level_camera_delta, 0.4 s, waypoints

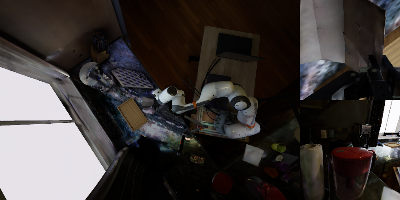R 27 1352 112, -36 91 -23, -5 -26 -96, 9. Camera 1492, 0 99 12, 100 0 0

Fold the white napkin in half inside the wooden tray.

R453491484489546504492
